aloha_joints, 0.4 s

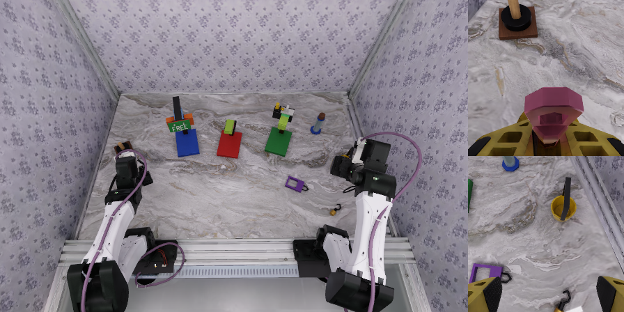R joints -19 48 54 -59 -1 -1, 218 -377 209, 58 -19 -79, -32 -95 0, 71. L joints 4 48 24 -19 -9 -13, 263 359 102, 69 24 -68, 37 -93 5, 16. Camera -169 -1 957, 50 0 -86, 0 -100 -1
[0.065, 0.841, 0.416, -0.333, -0.165, -0.235, 0.17, -0.335, 0.839, 0.949, -1.023, -0.018, -0.017, 0.76]

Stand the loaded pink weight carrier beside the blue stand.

[-0.310, 0.699, 0.386, -0.590, -0.453, -0.609, 0.00, -0.335, 0.839, 0.949, -1.023, -0.018, -0.017, 0.76]
